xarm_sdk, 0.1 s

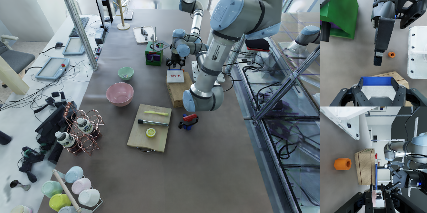R 293 24 95, 12 99 0, 0 0 100, 29. L 292 85 100, 0 0 -100, -100 -2 0, 88. Camera 397 1114 1000, 1 -59 -81, -100 -2 1
right.set_servo_cartesian([292.6, 24.4, 95.0, 89.8, -0.1, 173.3])
right.set_gripper_position(283)
left.set_servo_cartesian([292.3, 85.1, 100.1, 179.9, 0.0, -88.7])
left.set_gripper_position(850)

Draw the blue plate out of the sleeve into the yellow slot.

right.set_servo_cartesian([292.6, 28.4, 94.9, 89.9, -0.1, 173.3])
right.set_gripper_position(292)
left.set_servo_cartesian([292.5, 85.7, 98.9, 180.0, 0.0, -88.7])
